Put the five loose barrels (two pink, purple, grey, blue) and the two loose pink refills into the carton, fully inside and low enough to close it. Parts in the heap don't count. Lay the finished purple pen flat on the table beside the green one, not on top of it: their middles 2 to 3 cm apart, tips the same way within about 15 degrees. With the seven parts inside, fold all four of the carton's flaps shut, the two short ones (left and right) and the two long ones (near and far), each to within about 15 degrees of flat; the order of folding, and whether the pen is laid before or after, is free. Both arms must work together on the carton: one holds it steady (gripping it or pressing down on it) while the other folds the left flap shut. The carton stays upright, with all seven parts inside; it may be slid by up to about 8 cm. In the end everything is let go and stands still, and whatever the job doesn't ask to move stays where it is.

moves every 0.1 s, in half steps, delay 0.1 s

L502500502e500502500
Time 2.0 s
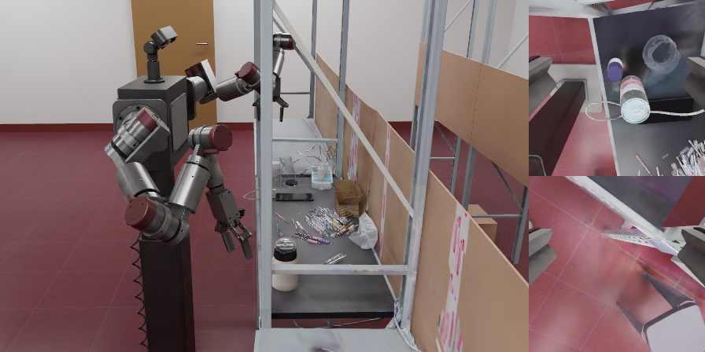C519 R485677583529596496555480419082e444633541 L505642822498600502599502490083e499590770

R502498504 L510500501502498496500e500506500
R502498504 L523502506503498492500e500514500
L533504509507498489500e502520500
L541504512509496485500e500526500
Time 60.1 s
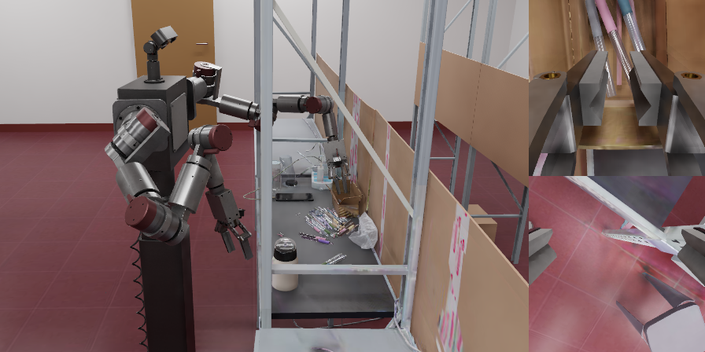C519 R485677583529596496555479419082e444633541 L577691747519593470402520500016e505618803

L490476501500500500506
L490476501
L488476501
L488474501
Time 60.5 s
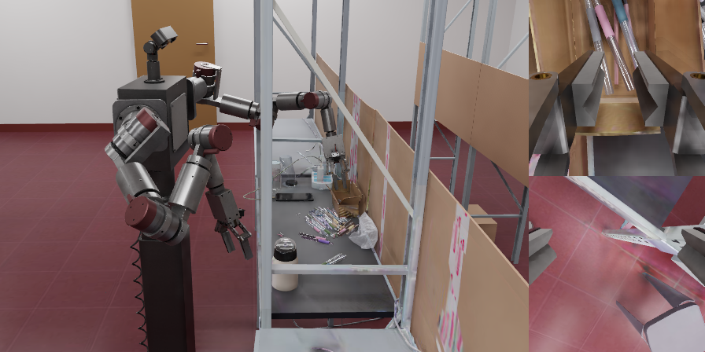C519 R485677583529596496555479419082e444633541 L575686746519593470402520500021e505617806

L492482503
L498494502
hold
hold
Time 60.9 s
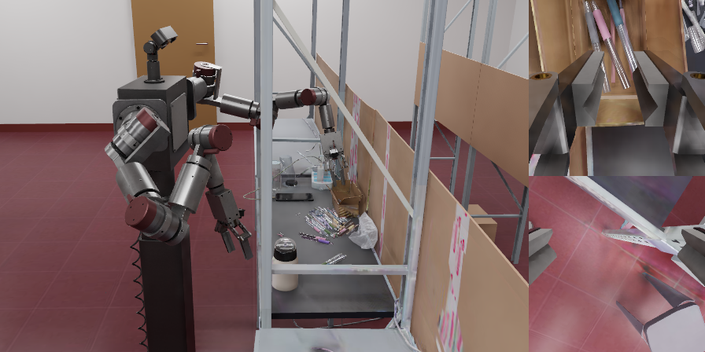C519 R485677583529596496555479419082e444633541 L574684746519593470402520500021e506617806

hold
L499496494e500496498
L500488478502498496500e501490488
L498476456505496491500e502482478
L494468438507496489500e500470464
L488464423509496487500e499464454
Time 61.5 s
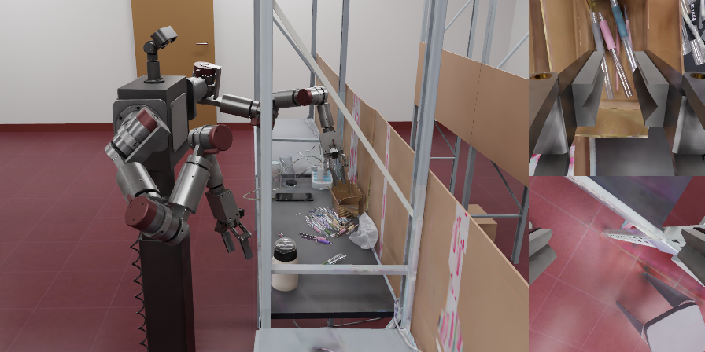C519 R485677583529596496555479419082e444633541 L574680739525593474403525497021e506613802

L481464413510496483500e497458446
L473466408510496481500e493456446
L467472413510496479500e488456443
L462482423510496479500e484456443
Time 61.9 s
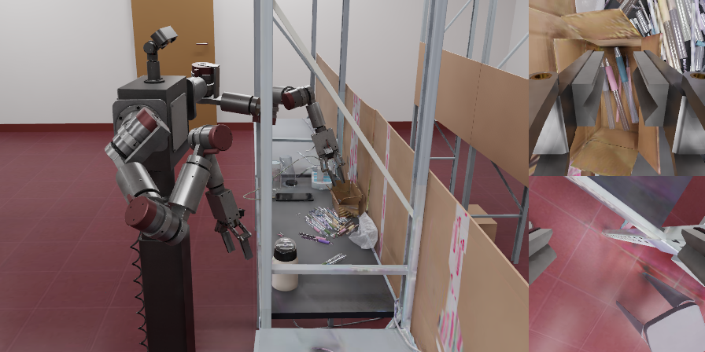C519 R485677583529596496555479419082e444633541 L568673721538591482407537493021e504605791

L461492435510494479500e483456445
L465500449510494479500e479458446
L471504467510496481500e479464452
L478508480508494483500e480470458
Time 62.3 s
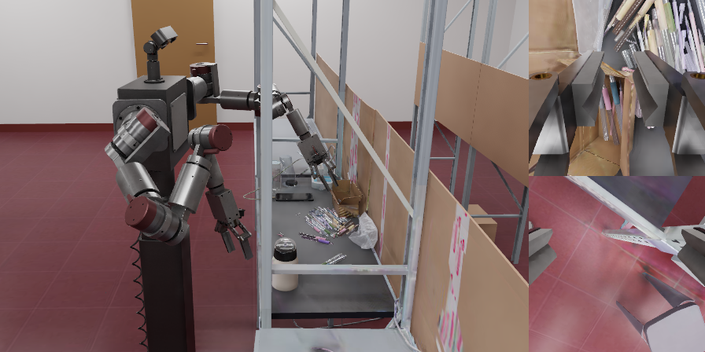C519 R485677583529596496555479419082e444633541 L561674710551585491414551491021e501597781

L487508489507494485500e481476466
L492506497505496489500e486482475
L496504500503498494500e493490487
Le497496494
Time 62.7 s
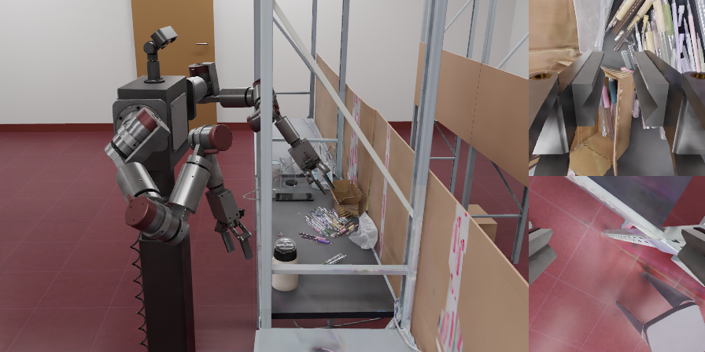C519 R485677583529596496555479419082e444633541 L559675709558581496419558490021e498593775

hold
hold
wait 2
L497502494498498500500e500504500
L488510483492494501500e500516498
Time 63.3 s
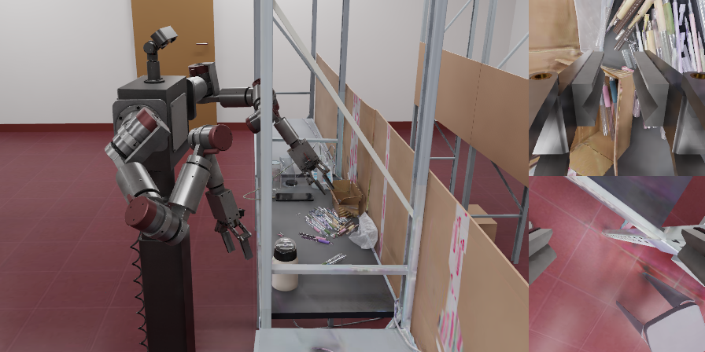C519 R485677583529596496555479419082e444633541 L558675709558581496419558489021e497594775

L475524470484490502500e500530498
L466536461476486504500e498546498
L457540452473482507500e493558495
L449546447467476509500e487568493
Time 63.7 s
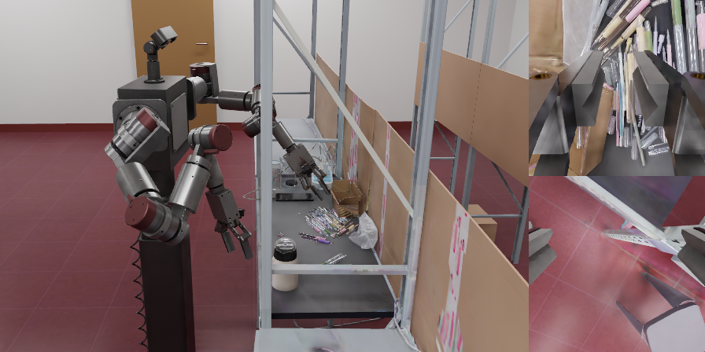C519 R485677583529596496555479419082e444633541 L552681700557581488420552470021e497602774

L444548445463472512500e483574494
L443546449461470514500e480576496
L445544455461466516500e476576496
L452540463463464516500e472574497
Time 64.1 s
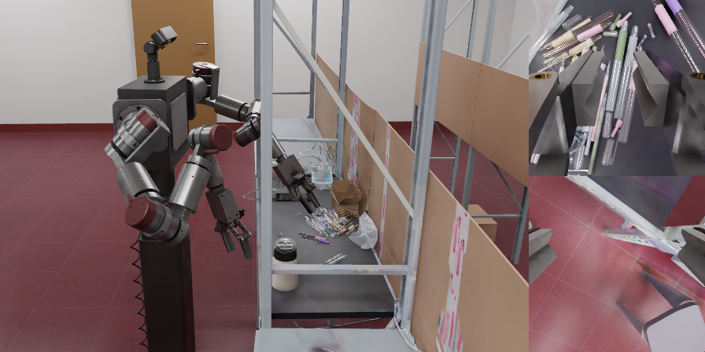C519 R485677583529596496555479419082e444633541 L542689689554581478428531438021e493616773

L455536470466464517500e470568499
L462532478469466515500e472560501
L471528487475472513500e474548503
L477522492481480510500e480538504
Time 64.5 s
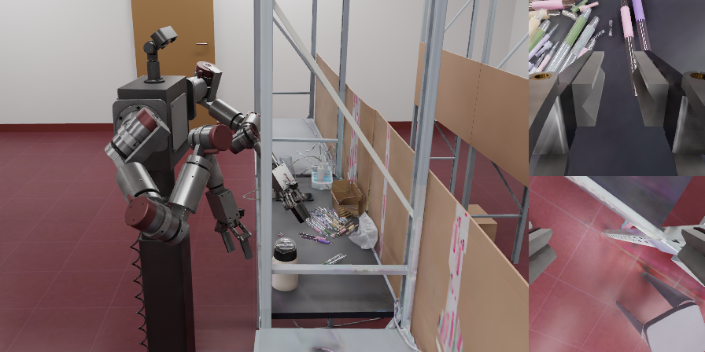C519 R485677583529596496555479419082e444633541 L535695684552581472445507417021e488628773

L486514497489486507500e488522503
L494506499496496502500e494508499
hold
hold
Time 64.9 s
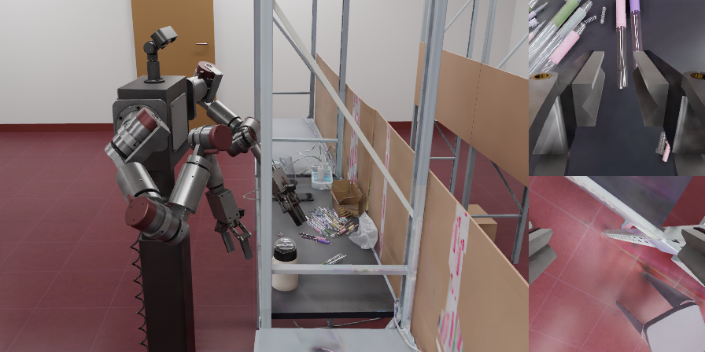C519 R485677583529596496555479419082e444633541 L533696684552581471450501413021e485632773

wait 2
L500512498500498500500
L498524496
L493528495500498502500
L495526494500496502500e497490488
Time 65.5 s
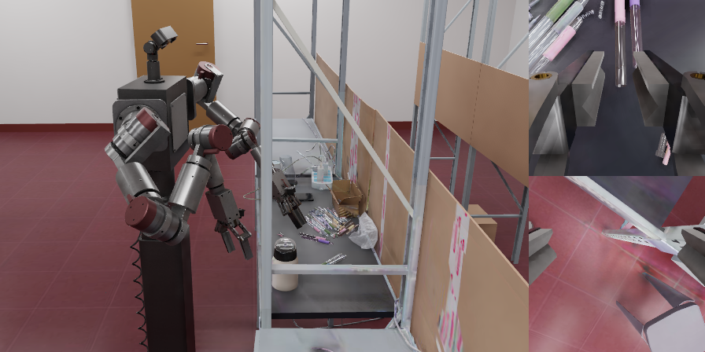C519 R485677583529596496555479419082e444633541 L533700683552581471451500413021e485632772

L496526496e503488494
L500524500
L502518502
L500514502
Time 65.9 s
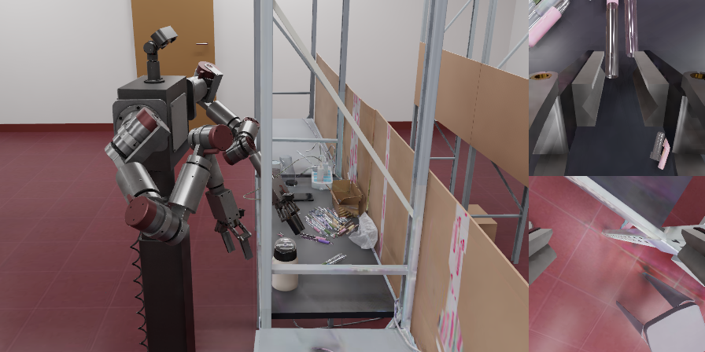C519 R485677583529596496555479419082e444633541 L531705682551581472452500412021e484632771

L504508500
L506502497e508482495
L509500493e509474491
L519496490
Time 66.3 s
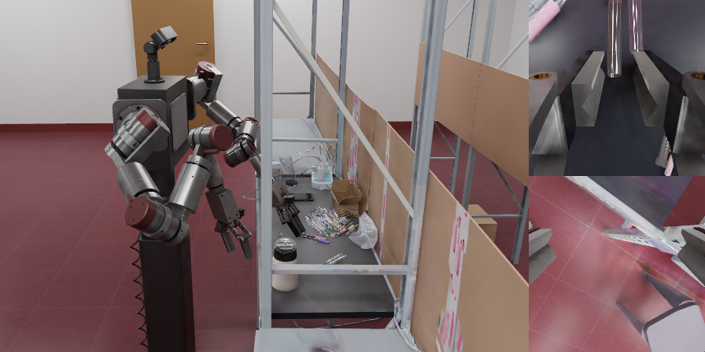C519 R485677583529596496555479419082e444633541 L532706682551581472452500412021e484631771

L512496495
L500498500500500498479
L498500502502500498479
L500498500502500500490e506486497
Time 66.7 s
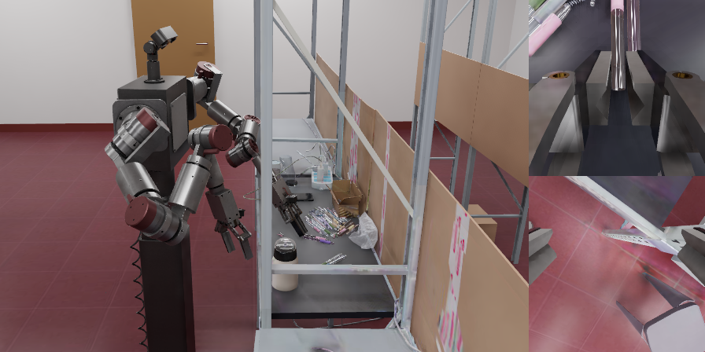C519 R485677583529596496555479419082e444633541 L534706682552581472452500412009e485629770

L500498500500500500492e508488499
L502498500500500500492
L500500500500500500492
L498488500
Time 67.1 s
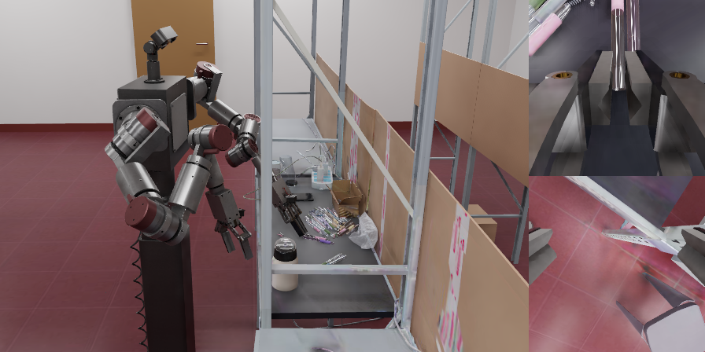C519 R485677583529596496555479419082e444633541 L534706682552581473453501412009e486627770

L500476500
L502470500
L502472500
L502470500e516470502
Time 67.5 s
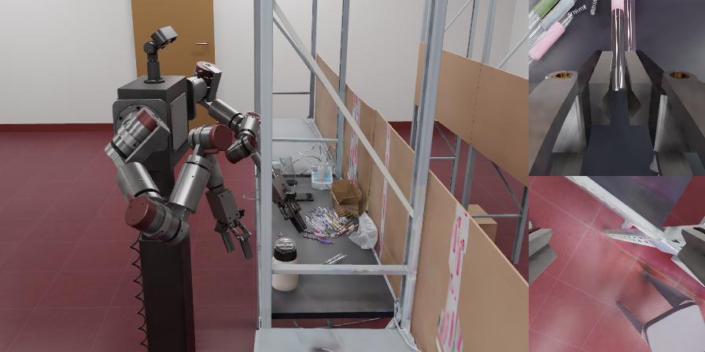C519 R485677583529596496555479419082e444633541 L534701681552581472452500412009e487626770

L500472500e516468500
L504482500
L502494500
hold
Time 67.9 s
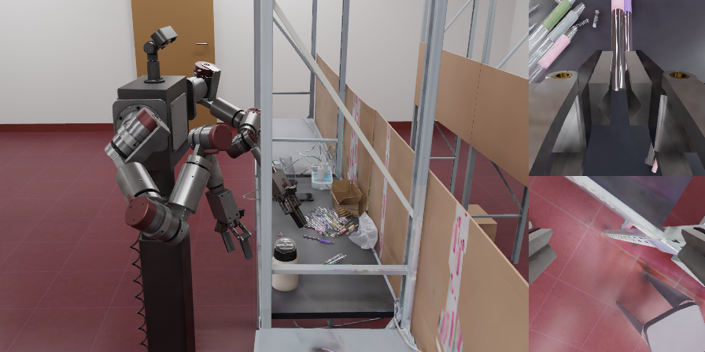C519 R485677583529596496555479419082e444633541 L534697681552581472452500412009e489622770

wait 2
L502500502e502498502
L511496507502502500492e504498504
L519492512504502498492e507496507
L528488519506502497492e509494507
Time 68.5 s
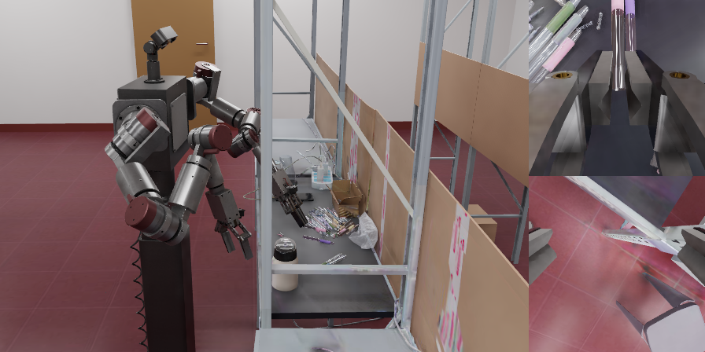C519 R485677583529596496555479419082e444633541 L535697682552581473451502413009e489621770

L537484525510504497492e509492509
L545480530510504497492e511490511
L550476535512506497492e516490515
L554474543514506499492e516488517
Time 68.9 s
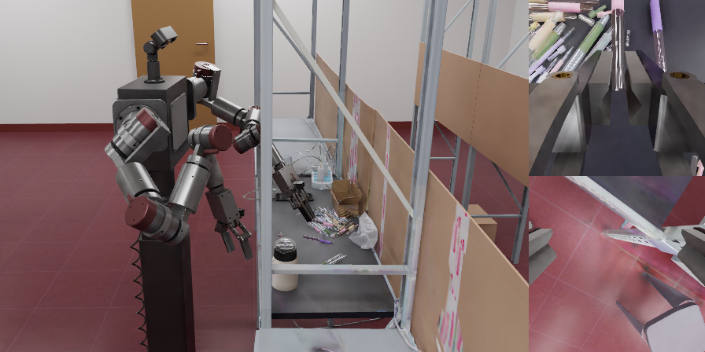C519 R485677583529596496555479419082e444633541 L543693687553582476448509415009e491620772

L555472547514508499492e518486518
L557468553514508499492e520484520
L558468557516508500492e518484520
L558466559516510502492e518482520
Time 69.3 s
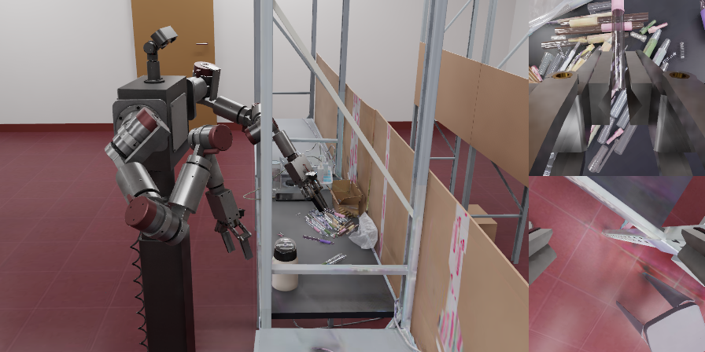C519 R485677583529596496555479419082e444633541 L556686699552584483441521422009e495616776

L552466559514512503492e521482526
L550464563514514503492e521482528
L549466566515516505492e519482528
L543466564513516507492e519480526
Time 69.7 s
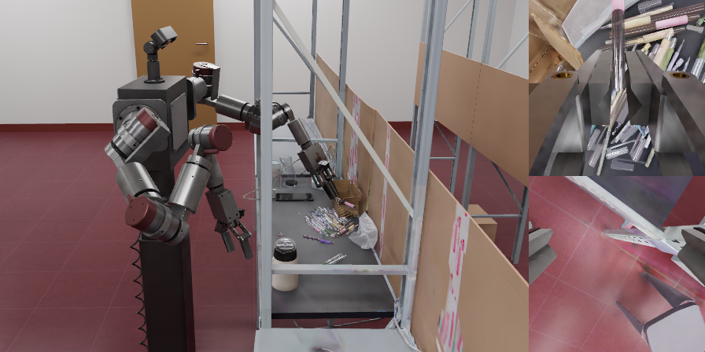C519 R485677583529596496555479419082e444633541 L567679713548587488431529433009e499612781

L536466563511518507492e517480526
L532466561511520507492e517480528
L530466559509520509492e515478527
L523466554507522507492e515478527
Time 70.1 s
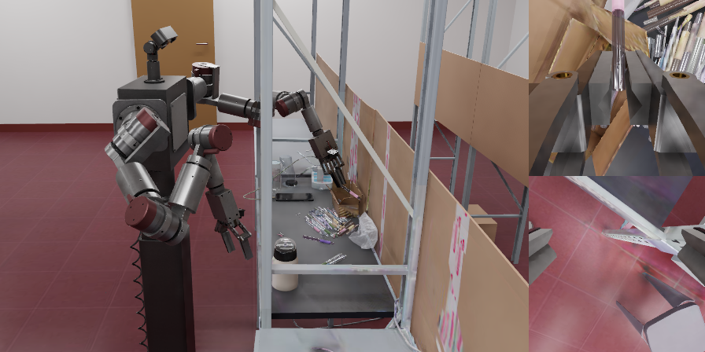C519 R485677583529596496555479419082e444633541 L573673726541591488419530449009e503609787

L517466551505522508492e515482531
L515470549503522508492e513482527
L510470543501524508492e511482527
L506472540499524508492e511482525
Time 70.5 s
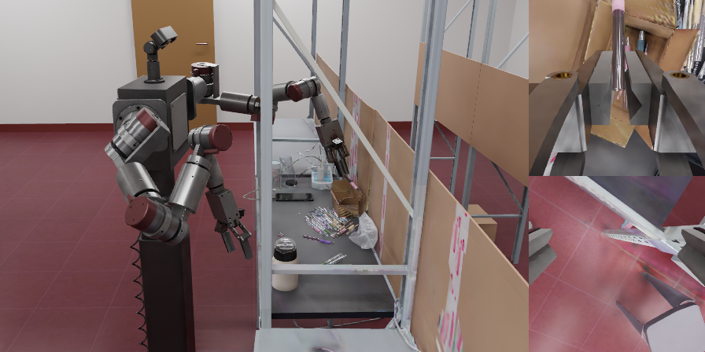C519 R485677583529596496555479419082e444633541 L576667736533593484410526466009e505605792

L505470534497524506492e509482525
L503472530498522504492e508484523
L501474526496520504492e506486522
L498476522494522503492e506488522
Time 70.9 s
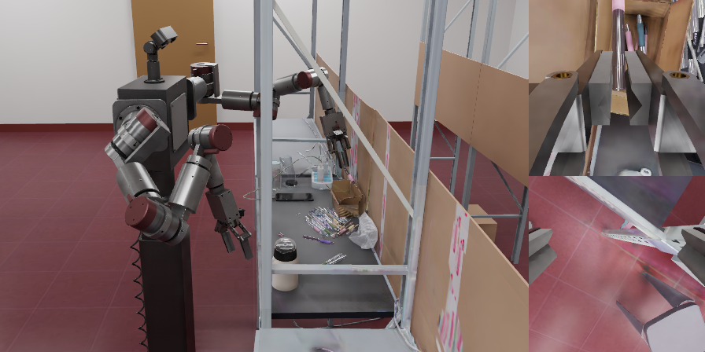C519 R485677583529596496555479419082e444633541 L577661742525594478404522483009e507601797

L498478518496520502492e506490520
L498482516496516502492e503488512
L497482510494512501492e503492512
L499486510496510500492e503494510
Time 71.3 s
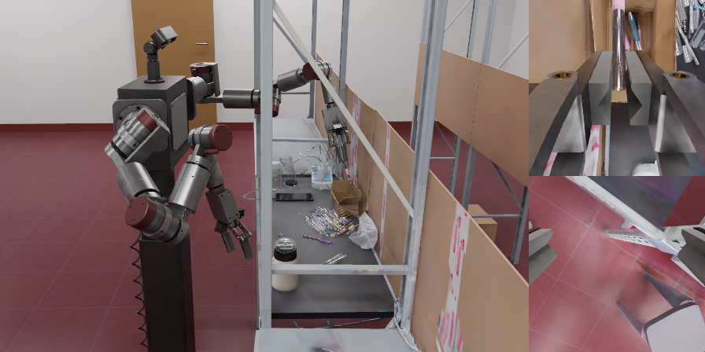C519 R485677583529596496555479419082e444633541 L576658745521594472402521495009e508600800

L499490506498508500492e500492504
L500494502e500494502
Le500496500
hold
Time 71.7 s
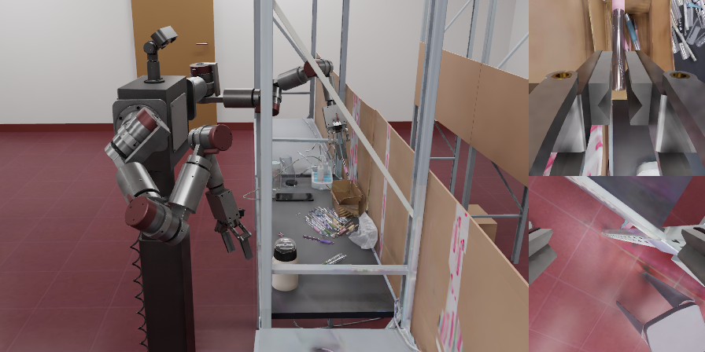C519 R485677583529596496555479419082e444633541 L576657747520593470402520499009e508601802

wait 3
L506540497e498520498
L516634494e494570501
L512706501e484606504
L499678506e482590504
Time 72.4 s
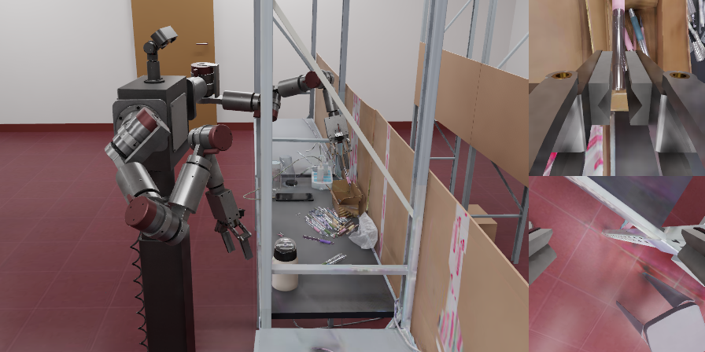C519 R485677583529596496555479419082e444633541 L579673746521593469402522499009e507607802

L491588507e490542501
L494522501
hold
hold
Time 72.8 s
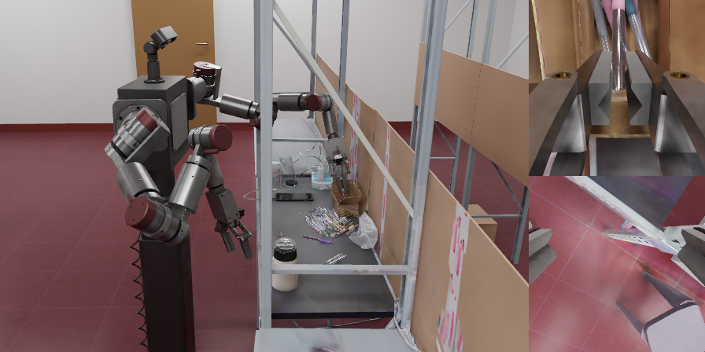C519 R485677583529596496555479419082e444633541 L578690747520593470402520498009e505617803

hold
L502512500
L504524500
L502528502
L502518500
L500506500500502502514
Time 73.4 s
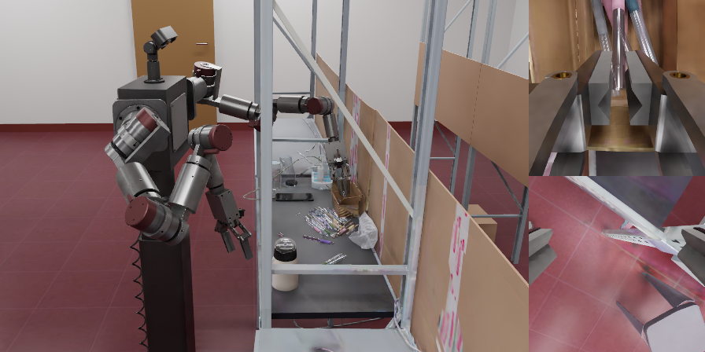C519 R485677583529596496555479419082e444633541 L579694747520593470402520499009e505618802

L500500500500502500507
hold
hold
L496490500
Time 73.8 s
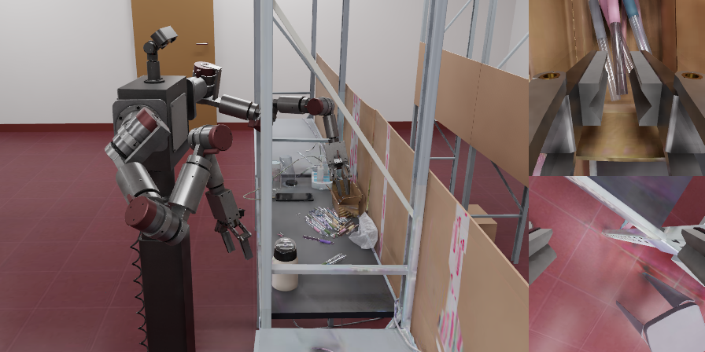C519 R485677583529596496555479419082e444633541 L579694746520593469402521500016e505618802

L494476499
L496480500
L496480500500500500508
L490476501500500500508
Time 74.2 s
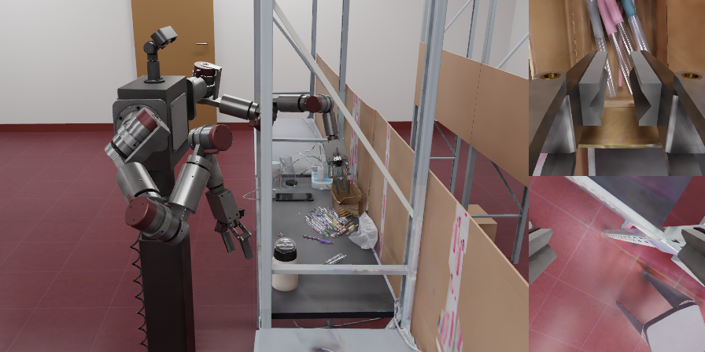C519 R485677583529596496555479419082e444633541 L577691746519593470402520500018e505617803

L490474499500500500506
L490476501
L488474499
L492480501
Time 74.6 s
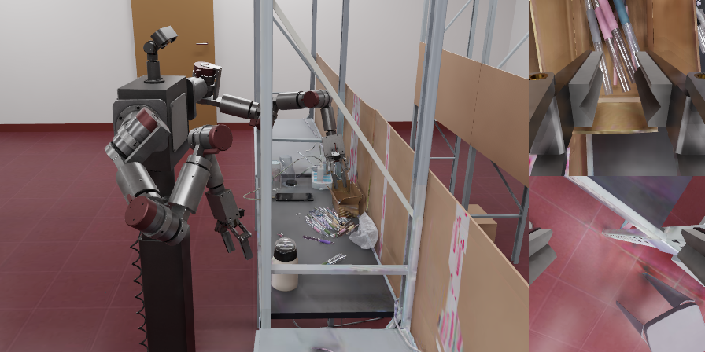C519 R485677583529596496555479419082e444633541 L574685746519593470402520500023e506617805

L498492500
hold
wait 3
L500498498502500498500e500500500
L501492486506498495500e499496492
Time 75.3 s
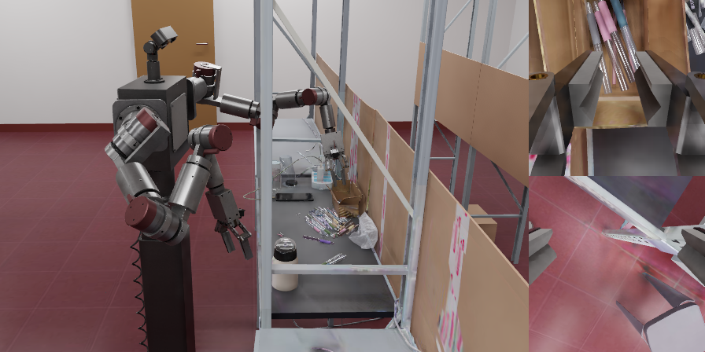C519 R485677583529596496555479419082e444633541 L574683746520593470402520500023e506616805

L499482470509498489500e500488480
L498474456513498485500e499482472
L492472442516500480500e498474460
L487468433518500476500e495470454
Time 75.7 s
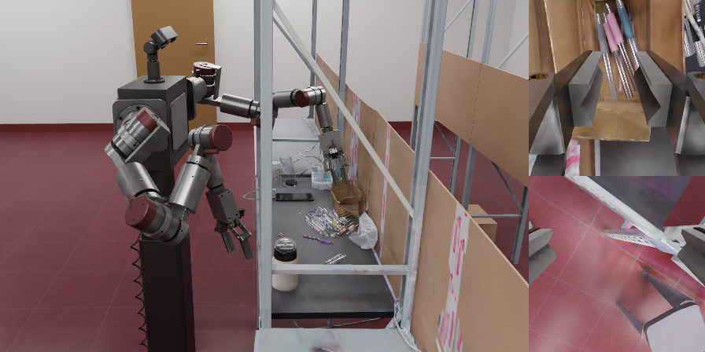C519 R485677583529596496555479419082e444633541 L574679738529593479404530498023e505613800

L481472428518500474500e493468448
L473478426517502472500e491468449
L467484429517504470500e489470449
L464492439513504473500e487472451
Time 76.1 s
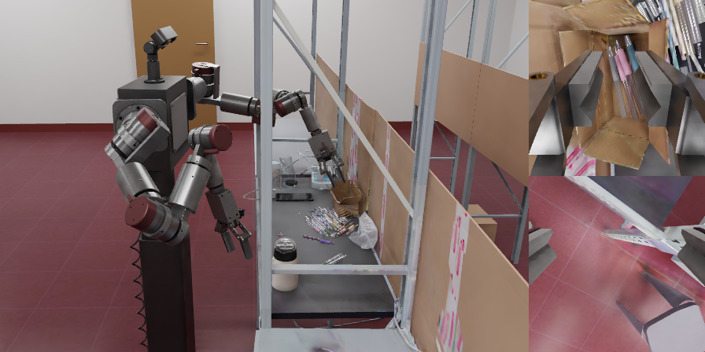C519 R485677583529596496555479419082e444633541 L569675724548588491412548502023e504607790

L461502450512504475500e486476457
L466506461510504477500e486478459
L471508473508504481500e487484467
L478508482507504487500e489488475
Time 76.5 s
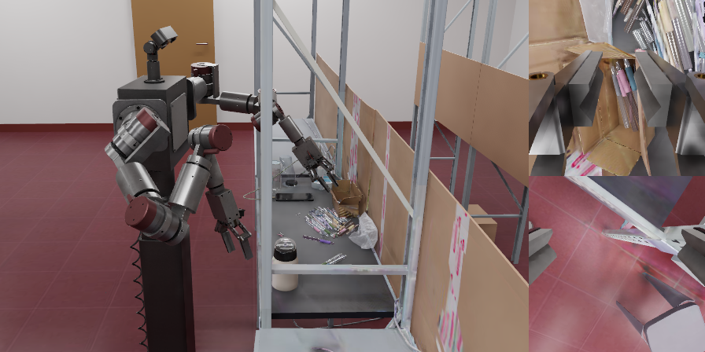C519 R485677583529596496555479419082e444633541 L562676715561579496421561507023e501603782

L487506489505502491500e492492483
L496502496e497498494
hold
hold
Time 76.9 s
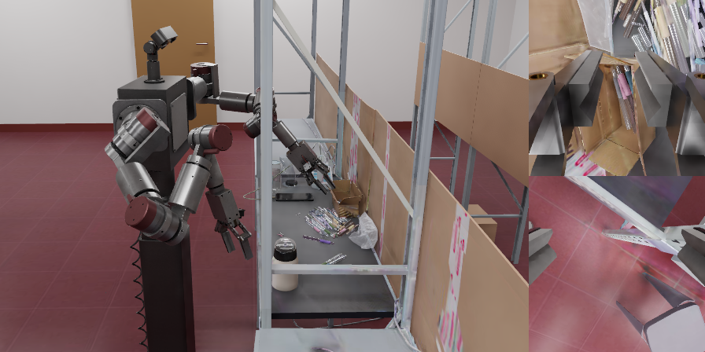C519 R485677583529596496555479419082e444633541 L561676714564577497424564509023e500602779

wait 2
L498502498498500500500e500500502
L497506492494496501500e500504500
L494510484488490501500e495508494
L491516475482486504500e493510491
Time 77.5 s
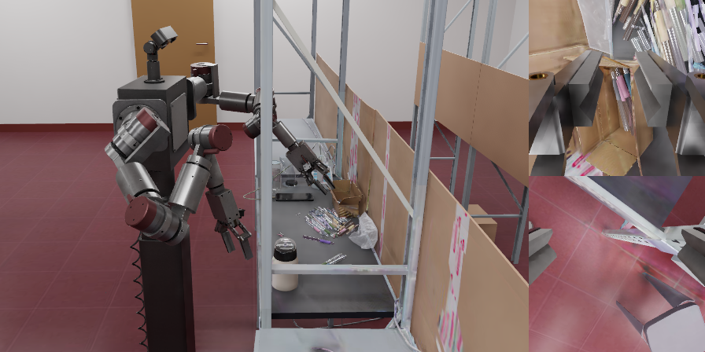C519 R485677583529596496555479419082e444633541 L560677712564577496423564502023e500602779

L487520467478484504500e491514487
L484524461474480503500e488516483
L482528456470476505500e486518479
L479528452469474507500e484520479
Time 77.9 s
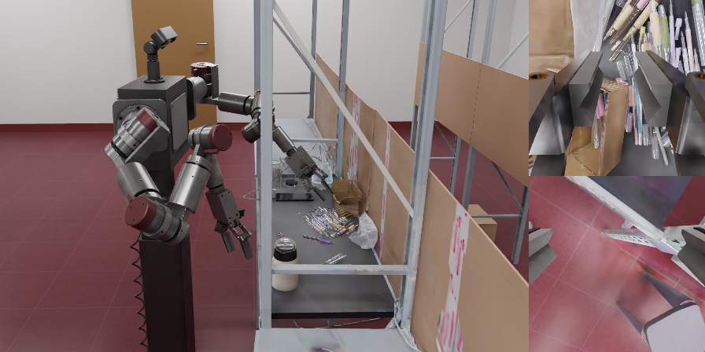C519 R485677583529596496555479419082e444633541 L558681706563577491423561481023e498605776

L477530448467474507500e484520477
L472532444465472508500e482522478
L470530445465472510500e480522478
L469528447465474510500e480522480
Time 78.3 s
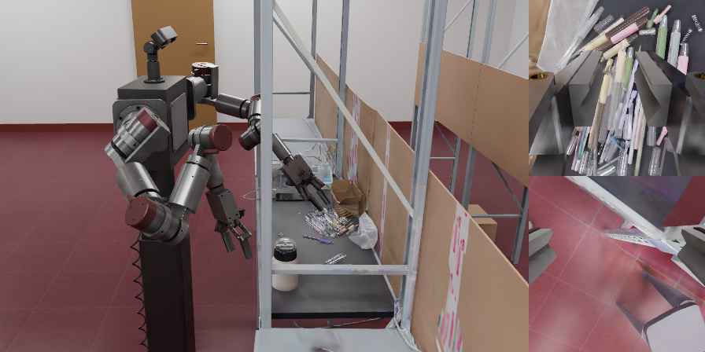C519 R485677583529596496555479419082e444633541 L553687695561577485428547450023e494609771

L469528447465472510500e480522480
L469526449467472511500e478520480
L467524449467476511500e478520482
L470522457471478511500e483516486
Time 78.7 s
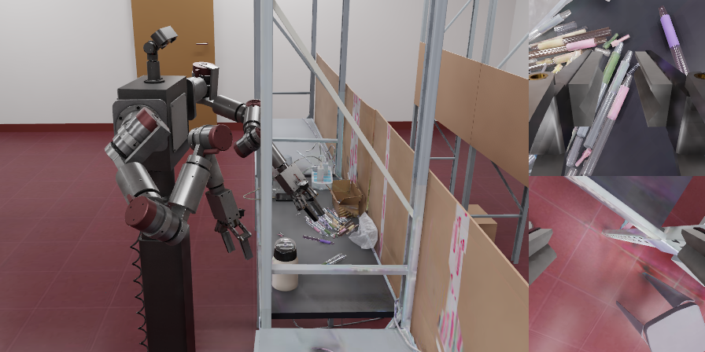C519 R485677583529596496555479419082e444633541 L547692682560577476441522423023e489614766

L474520462475480511500e483514486
L477514466477482510500e485512487
L479512472483486508500e487510491
L484510479488490505500e489508493
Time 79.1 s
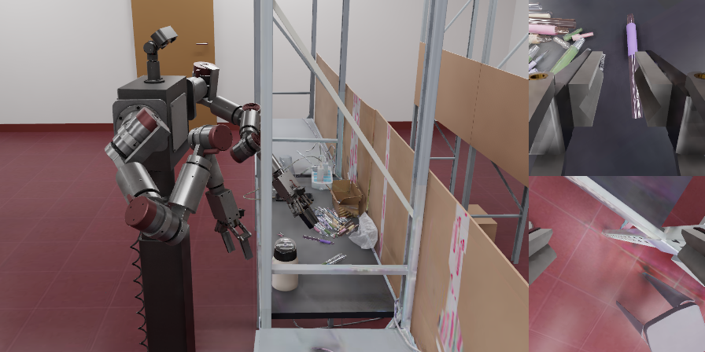C519 R485677583529596496555479419082e444633541 L542696676558577472452504412023e486616764

L489506487492496505500e496506496
L493502495e500502502
hold
hold
